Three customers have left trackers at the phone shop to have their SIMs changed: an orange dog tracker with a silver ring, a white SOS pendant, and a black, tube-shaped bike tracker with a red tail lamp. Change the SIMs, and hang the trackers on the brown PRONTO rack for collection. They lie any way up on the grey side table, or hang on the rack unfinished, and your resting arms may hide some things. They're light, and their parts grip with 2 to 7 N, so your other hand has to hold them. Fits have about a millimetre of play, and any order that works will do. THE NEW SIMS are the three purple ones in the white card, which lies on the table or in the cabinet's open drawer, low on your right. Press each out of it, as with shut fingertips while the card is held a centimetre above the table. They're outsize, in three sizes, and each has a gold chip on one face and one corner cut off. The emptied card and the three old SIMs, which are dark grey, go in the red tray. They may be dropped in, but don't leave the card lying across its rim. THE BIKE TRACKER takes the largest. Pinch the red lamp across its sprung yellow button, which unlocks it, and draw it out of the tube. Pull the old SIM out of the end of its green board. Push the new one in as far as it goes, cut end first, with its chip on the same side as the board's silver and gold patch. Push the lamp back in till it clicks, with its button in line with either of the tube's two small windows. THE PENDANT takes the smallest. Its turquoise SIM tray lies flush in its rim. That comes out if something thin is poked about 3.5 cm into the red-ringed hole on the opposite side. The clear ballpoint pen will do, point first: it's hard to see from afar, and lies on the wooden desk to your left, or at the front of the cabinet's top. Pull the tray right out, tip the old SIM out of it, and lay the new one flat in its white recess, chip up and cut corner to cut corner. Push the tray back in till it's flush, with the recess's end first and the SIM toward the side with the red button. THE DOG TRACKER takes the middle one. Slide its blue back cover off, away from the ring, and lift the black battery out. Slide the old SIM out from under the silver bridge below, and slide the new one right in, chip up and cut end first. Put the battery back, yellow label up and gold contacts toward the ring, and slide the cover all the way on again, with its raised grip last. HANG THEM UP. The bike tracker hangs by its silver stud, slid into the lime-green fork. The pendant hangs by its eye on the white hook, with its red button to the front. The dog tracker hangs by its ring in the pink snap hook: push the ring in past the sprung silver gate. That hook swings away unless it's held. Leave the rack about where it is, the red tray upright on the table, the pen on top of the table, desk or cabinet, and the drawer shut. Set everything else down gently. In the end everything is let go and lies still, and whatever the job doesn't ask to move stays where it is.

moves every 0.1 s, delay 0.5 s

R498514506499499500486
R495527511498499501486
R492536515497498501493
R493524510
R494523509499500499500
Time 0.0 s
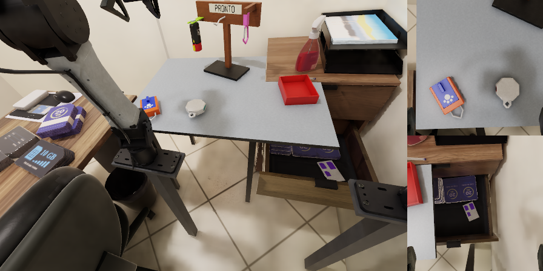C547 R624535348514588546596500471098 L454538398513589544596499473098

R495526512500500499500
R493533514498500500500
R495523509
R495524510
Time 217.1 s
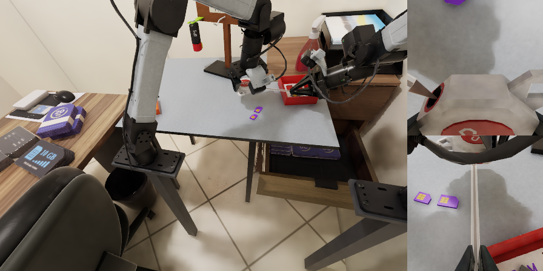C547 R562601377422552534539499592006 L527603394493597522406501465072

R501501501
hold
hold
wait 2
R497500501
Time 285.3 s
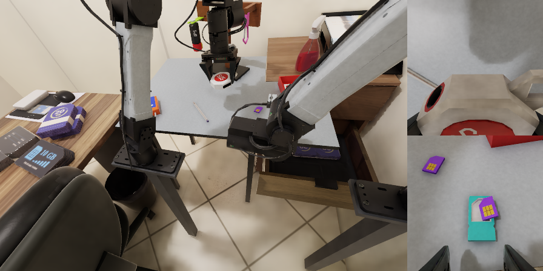C547 R541609342526559577595498470044 L506591388499598481594494466072

R507496506502502498500
R505496504502502498500
R505496504502501498500
R504496504502501498500
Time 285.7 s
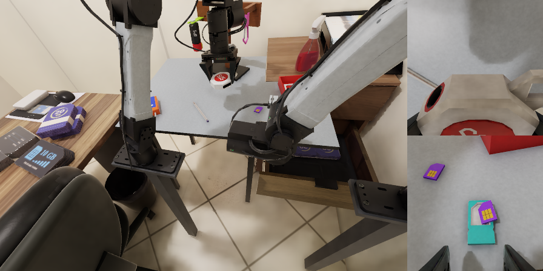C547 R541609343527555579595500468044 L506591388499598481594494466072

R505496504502501498500
R504496503502501498500
R502497502
R501498501
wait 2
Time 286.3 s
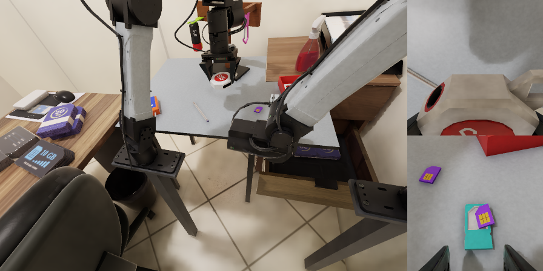C547 R542609344528555579594500467044 L506591388499598481594494466072

hold
hold
hold
R499507502500499501500
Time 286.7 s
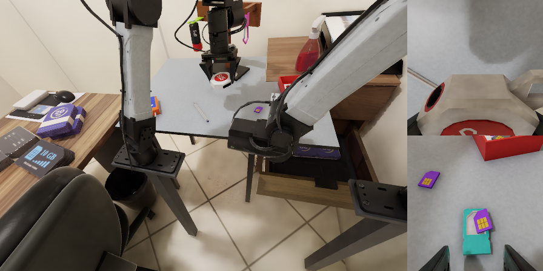C547 R543608344529553579594499466044 L506591388499598481594494466072

R500513503500498501500
R503515502500497499500
R505515501499497497500
R504512501499498497500
R504510502499499497500
R503509502
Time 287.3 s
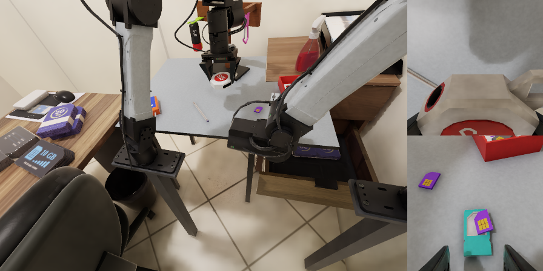C547 R542608345528553580594501466044 L506591388499598481594494466072

R503510502
R503510502
R504508501
R503505500
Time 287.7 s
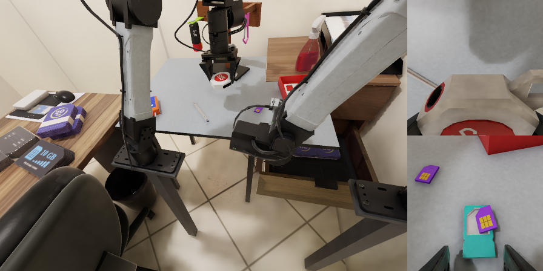C547 R543612346527553580595500468044 L506591388499598481594494466072

R501504499
R501504499
R501504499
R501504498
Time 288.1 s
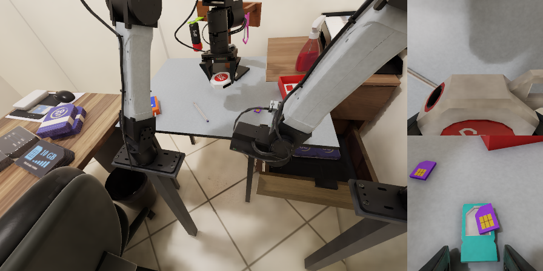C547 R543615347528553580595500468044 L506591388499598481594494466072

R501504498
R501504498
R501504498
R501504498
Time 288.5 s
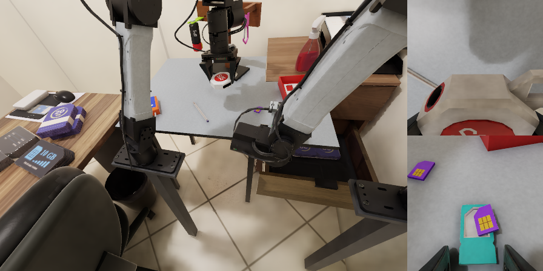C547 R544615347528552581595499468044 L506591388499598481594494466072

R501504498
R501504498
R501504498
R501504498
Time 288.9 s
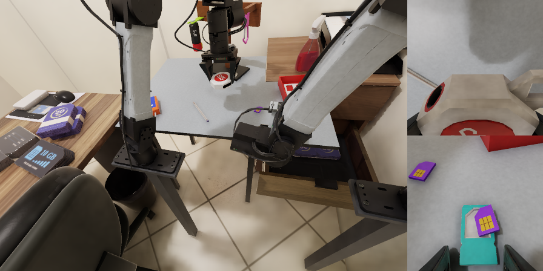C547 R544615347528552581595500468044 L506591388499598481594494466072

R501503498
R501503498
R501503498498499500494
R501503498498499500494
R501503498498499499488
R502503498498500499488
R501503498498500500488
R501502498498500500488
R501502498498500500488
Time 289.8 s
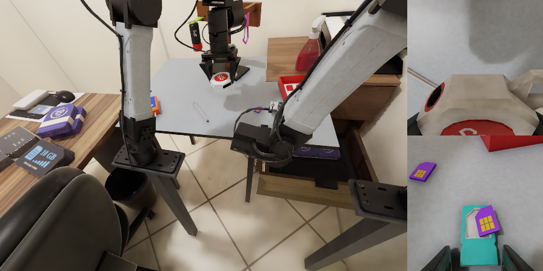C547 R543615348527551581595500468040 L506591388499598481594494466072

R501502498498500500494
R500502498498500500494
R500502498498500500494
R500502498498500500504
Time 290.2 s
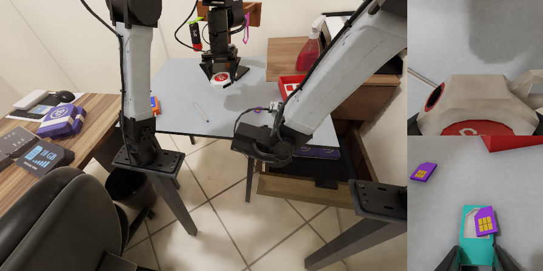C547 R543615348527551582595500468028 L506591388499598481594494466072

R501502498
R500502498
R501503498
R500502498
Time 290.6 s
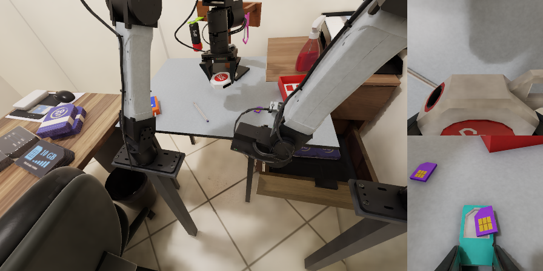C547 R543615348527551582595500468027 L506591388499598481594494466072

R500502498
R500502498
R500502498
R500502498
R500502498
R500502498
R500502498
R500502498498500500521
R500502498498500500521
R498503499498500502513
R495503499498500503500
R496503499497500503500
R496503499497500503500
R491489503499499505500
R486476508500499508500
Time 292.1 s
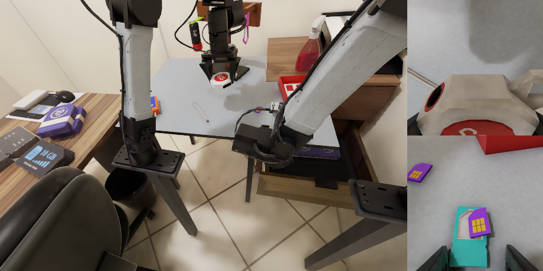C547 R545615347529550582595497468047 L506591388499598481594494466072

R489477515502501506500
R492479522506503504500
R493478529510505503500
R493477530511505502500
R492477528512504502500
R495479520511503501500
R499480514510502499500
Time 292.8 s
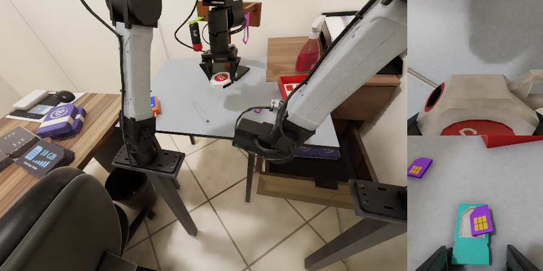C547 R544615348527556578595498468048 L506591388499598481594494466072

R501482510509502498500
R503484509509502498500
R505485507508503498500
R507487506508503497500
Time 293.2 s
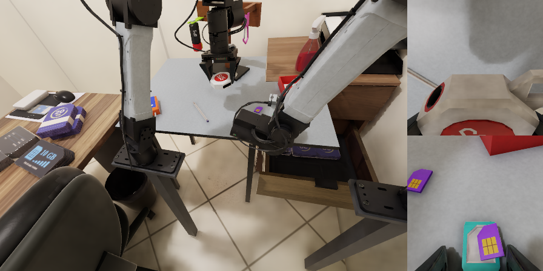C547 R544615353529556578594500465048 L506591388499598481594494466072

R508487505508503497500
R507487506508503497500
R507487506508503497500
R507487506508503497500
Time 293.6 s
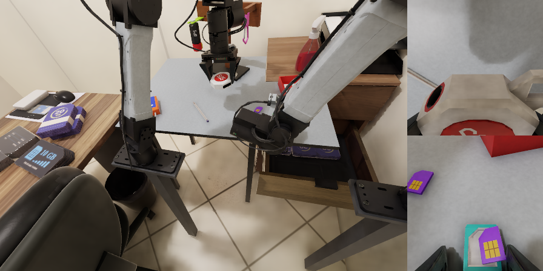C547 R544615353529556578594499466048 L506591388499598481594494466072

R507487506508503497500
R507487506508502497500
R506487506507502498500
R504488506507502498500
R501488506506502499500
R499489504505501500500
R498492503504501501500
R497493503
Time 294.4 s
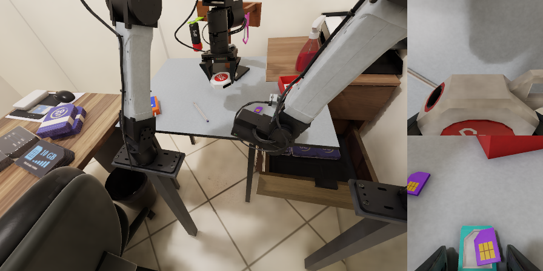C547 R546615353530554578594498465048 L506591388499598481594494466072

R496495502
R496496502
R495497501
R495497501
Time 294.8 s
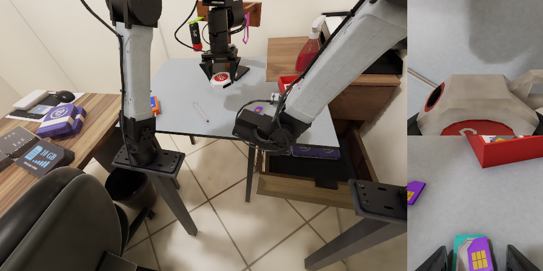C547 R547614354532551580593497464048 L506591388499598481594494466072

R496497501
R496497501
R497498501
R497498500
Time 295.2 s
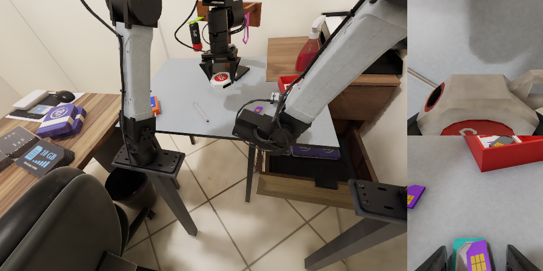C547 R547613354533550580593497464048 L506591388499598481594494466072

hold
hold
hold
hold
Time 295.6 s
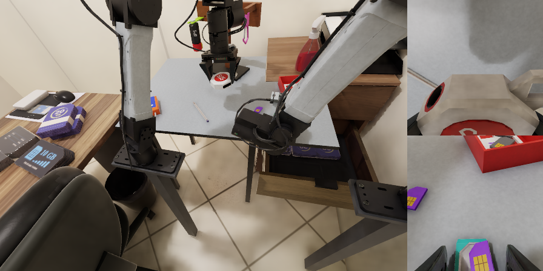C547 R547613354533549581593498463048 L506591388499598481594494466072

hold
R500503502
R501505504
R501505503
R502506502
R504506501498500497500
R504506501
R504506501
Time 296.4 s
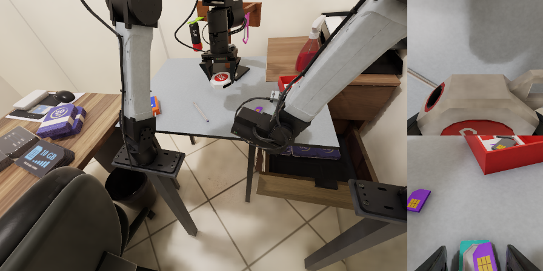C547 R546612355532549581593501463048 L506591388499598481594494466072

R504506501
R503506501
R502506500
R501505500
R500503500
hold
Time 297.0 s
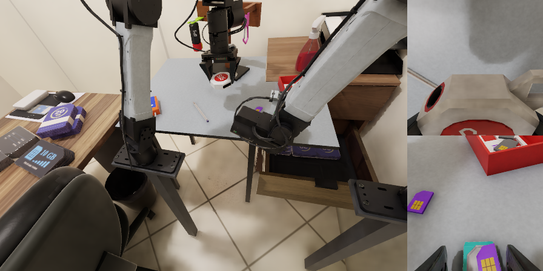C547 R546612355532549581593501463048 L506591388499598481594494466072

hold
hold
R500500500500500501495
R500500500500500501495
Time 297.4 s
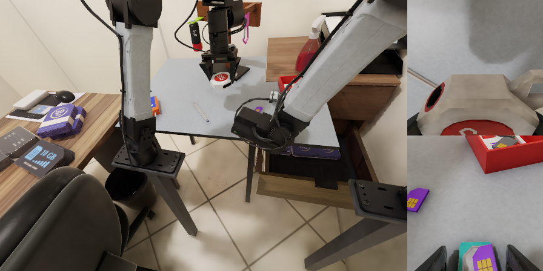C547 R546613355533550580593498463048 L506591388499598481594494466072

R501500499500500500495
R501500499500500500495
R501500499500500500495
R501500499500500500495
R501500499500500500495
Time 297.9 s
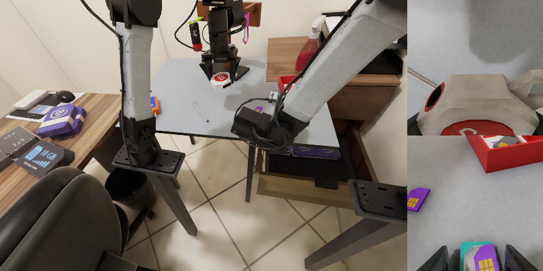C547 R546613356532550581593499463045 L506591388499598481594494466072

R501500499500500500495
R501500499500500500495
R501500499500500500495
R501500499500500500495
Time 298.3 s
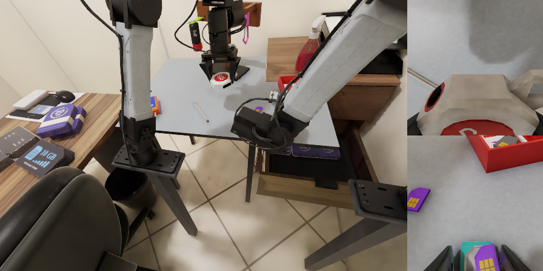C547 R546613356532550580593499463038 L506591388499598481594494466072

R501500499500500500495
R501500499500500500495
R501500499500500500495
R501500499500500500495
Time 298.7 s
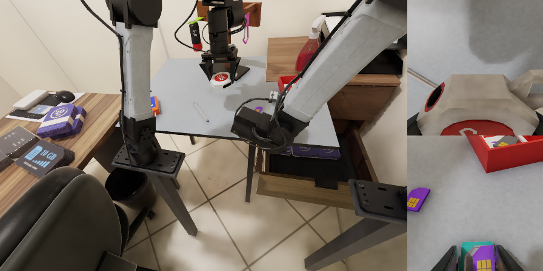C547 R546613356532550580593499463030 L506591388499598481594494466072

R501500499500500500495
hold
hold
hold
